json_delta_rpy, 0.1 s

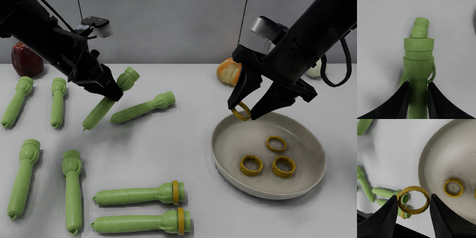R 360 -123 132, -1 48 -88, -5 -87 -48, 38. L 450 114 87, 19 -52 -83, -72 -65 24, 19. Camera 10 -10 429, 73 -1 -68, 0 -100 1

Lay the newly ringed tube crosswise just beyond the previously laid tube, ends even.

{"right": {"position": {"x": 2.9, "y": 7.2, "z": 3.0}, "rotation": {"roll": 2.5, "pitch": 0.0, "yaw": -0.3}, "grip": 0.24}, "left": {"position": {"x": -3.8, "y": -4.3, "z": 1.8}, "rotation": {"roll": -1.2, "pitch": -1.5, "yaw": -3.3}, "grip": 0.06}}
